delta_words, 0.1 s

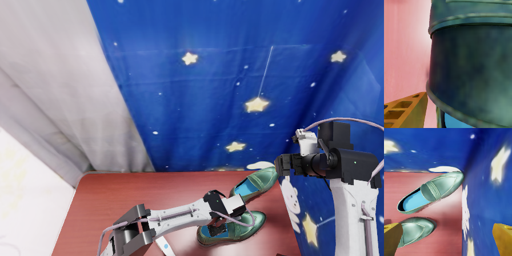R 324 575 320, 1 87 49, 100 -3 3, 94. L 67 845 217, 5 99 12, 31 10 -94, 41. Camera 900, -2 77 64, 100 3 0

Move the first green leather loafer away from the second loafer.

R right 0 L left 2 away 5 ccw 2 close 1
